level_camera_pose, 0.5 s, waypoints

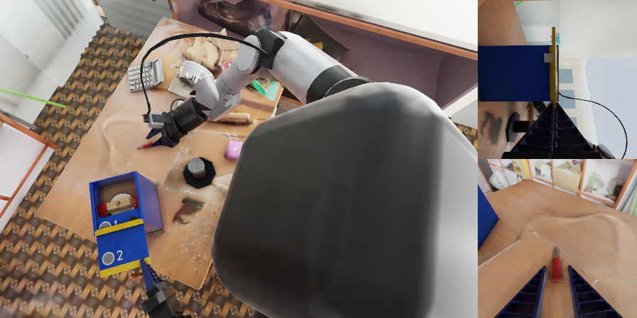R -307 862 353, -84 47 -29, -32 1 95, 33. L -236 710 -31, -58 1 82, 0 -100 1, 4. Camera 889, 0 95 32, 100 0 0
R423716338416547471468501595033 L441677242442501582500400501004

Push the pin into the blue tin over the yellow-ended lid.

R423720338416547471468500595028 L438677255442500581500400501000
